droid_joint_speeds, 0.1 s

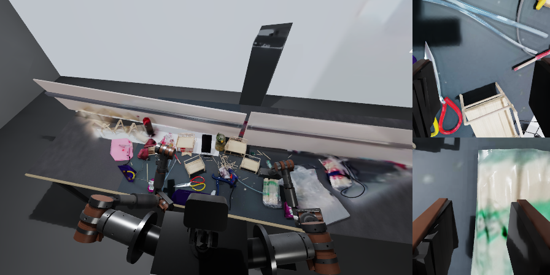R joints -74 63 93 -106 21 109 19, 499 -418 84, 25 -9 -96, -9 -99 7, 27. L joints -117 -112 106 -118 30 138 -118, 434 299 222, 20 6 -98, 94 27 21, 47. Camera -130 -2 1259, 63 4 -78, 11 -99 3

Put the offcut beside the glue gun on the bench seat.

[0.19, 0.50, -0.22, 0.41, -0.74, -0.07, 0.99, 0.64, 0.00, 0.00, 0.00, 0.00, 0.00, 0.00, 0.00, 0.36]
